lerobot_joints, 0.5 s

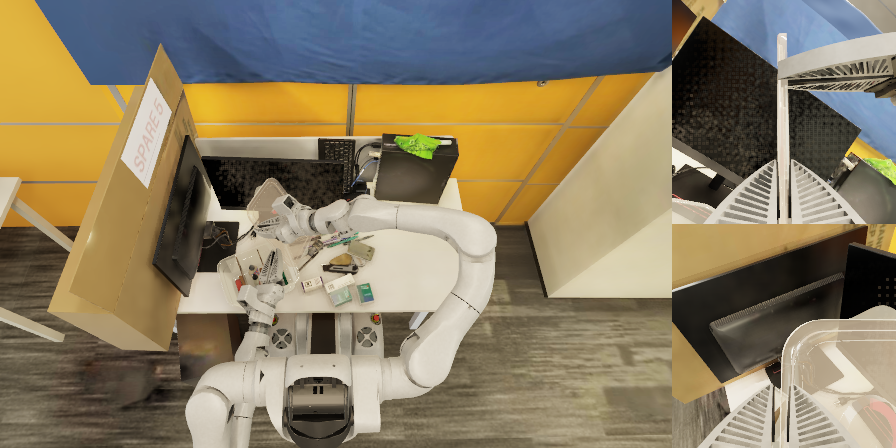R joints 32 -39 -111 -118 121 -23 -8, 476 186 376, 26 75 -62, 88 -44 -17, 13. L joints 141 4 6 -146 -32 0 -3, 432 144 291, 99 -16 1, -14 -81 58, 10. Camera -130 -25 1473, 49 -2 -87, -3 -100 1
{"right_j1.pos": 31.6, "right_j2.pos": -38.7, "right_j3.pos": -111.4, "right_j4.pos": -118.4, "right_j5.pos": 121.0, "right_j6.pos": -23.4, "right_j7.pos": -8.1, "right_grip.pos": 11, "left_j1.pos": 141.0, "left_j2.pos": 3.5, "left_j3.pos": 6.4, "left_j4.pos": -145.7, "left_j5.pos": -31.9, "left_j6.pos": 0.3, "left_j7.pos": -2.6, "left_grip.pos": 8}

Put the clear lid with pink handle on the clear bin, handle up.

{"right_j1.pos": 36.9, "right_j2.pos": -51.1, "right_j3.pos": -112.2, "right_j4.pos": -124.8, "right_j5.pos": 113.0, "right_j6.pos": -30.0, "right_j7.pos": 0.7, "right_grip.pos": 13, "left_j1.pos": 142.0, "left_j2.pos": 4.4, "left_j3.pos": 6.1, "left_j4.pos": -145.3, "left_j5.pos": -25.7, "left_j6.pos": -1.5, "left_j7.pos": -2.1, "left_grip.pos": 0}
